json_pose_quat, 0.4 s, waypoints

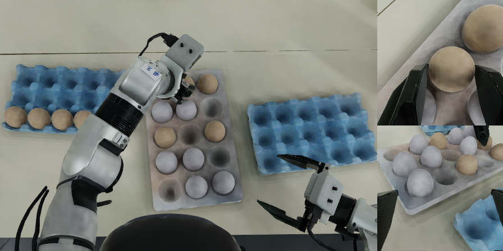R 199 -149 96, 45 85 -28, 89 -45 9, 82. L 407 12 48, 38 -35 -86, -67 -74 0, 38. Camera 65 -3 725, 35 0 -94, 1 -100 0
{"right": {"position": [0.199, -0.149, 0.096], "rotation": [0.283, -0.665, -0.443, -0.530], "gripper": 0.082}, "left": {"position": [0.407, 0.012, 0.048], "rotation": [0.099, 0.898, -0.348, 0.250], "gripper": 0.038}}

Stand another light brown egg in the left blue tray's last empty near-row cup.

{"left": {"position": [0.406, 0.016, 0.102], "rotation": [0.117, 0.884, -0.372, 0.258], "gripper": 0.026}}
